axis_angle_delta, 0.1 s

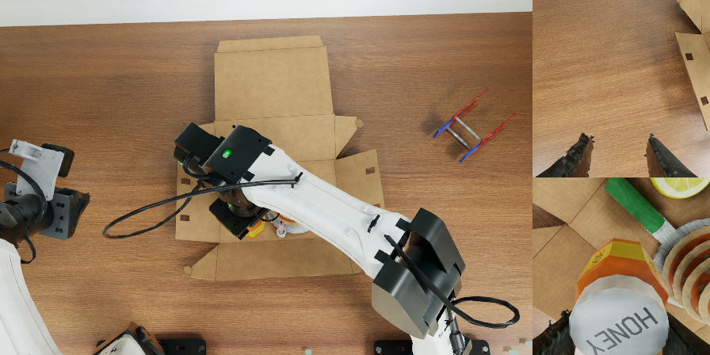R 236 68 131, 1 1 -100, 72 -70 0, 49. L 246 345 207, 54 -15 -83, -24 -97 2, 36. Camera 17 12 867, 36 3 -93, 0 -100 -3

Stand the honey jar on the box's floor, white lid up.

right position: 0.1 1.5 0.4; rotation: 0.83 -0.55 0.05 1.8; gripper: 3.7
left position: 0.0 0.0 0.0; rotation: 0.51 0.79 0.35 0.1
